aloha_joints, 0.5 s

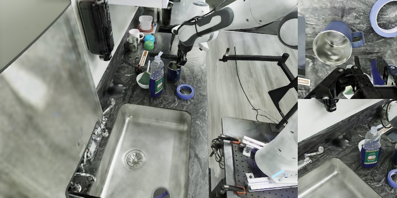R joints -29 18 -14 -114 14 138 -66, 479 -420 307, 16 -2 -99, -21 98 -6, 34. Camera 474 472 992, 13 -65 -74, -98 -19 0
[-0.506, 0.308, -0.250, -1.990, 0.249, 2.407, -1.150, 0.38]

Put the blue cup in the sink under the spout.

[-0.663, 0.626, -0.232, -1.490, 0.340, 2.165, -1.217, 0.39]
